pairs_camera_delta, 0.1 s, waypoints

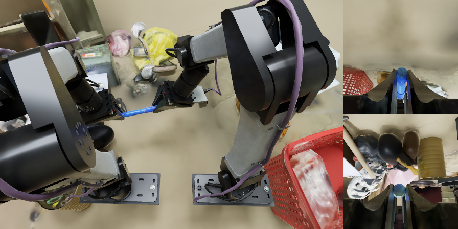R -46 -21 615, -47 56 68, 27 83 -50, 16. L -163 4 593, 14 45 88, -29 -83 47, 13. Camera 743, -1 -49 -87

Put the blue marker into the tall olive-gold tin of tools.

R: position x=-12 y=+1 z=-5 rotation rx=-3.4 ry=-15.7 rz=+7.8 grip=-16 | L: position x=+13 y=-8 z=-16 rotation rx=+3.6 ry=+13.7 rz=-5.7 grip=-13
